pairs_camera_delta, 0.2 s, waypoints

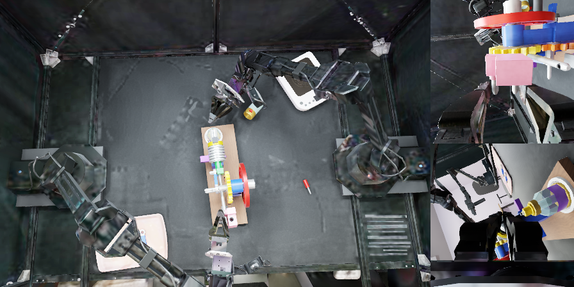R -9 -71 980, -51 86 1, 42 23 88, 0. L 14 192 837, 10 -90 41, -2 41 91, 31. Camera 1053, 0 -23 -97

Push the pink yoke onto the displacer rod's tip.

R: rotation rx=+0.0 ry=-0.1 rz=+0.1 | L: position x=-3 y=+26 z=+14 rotation rx=+5.3 ry=+4.6 rz=-0.7 grip=-31
